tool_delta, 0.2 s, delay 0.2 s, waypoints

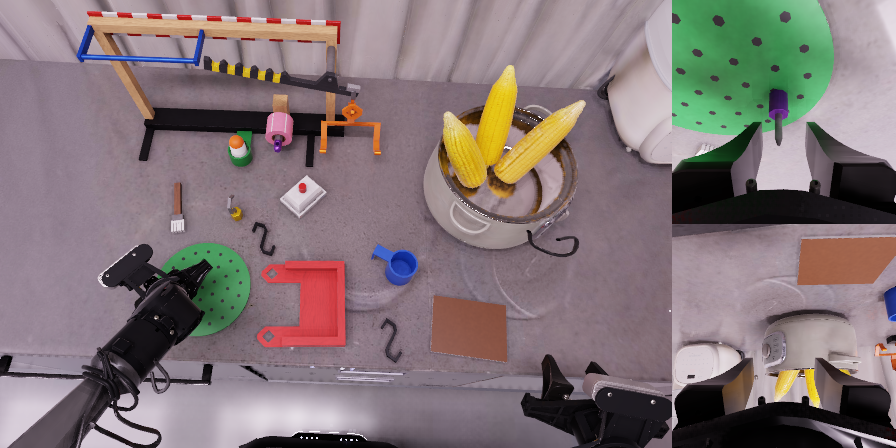R 331 604 55, 12 59 80, -99 -1 15, 54. L -275 723 187, -38 87 33, -69 -2 -73, 32. Camera 772, 2 91 40, 100 -2 0

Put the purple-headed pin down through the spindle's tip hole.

R500500500500500500501 L500496501501501500499
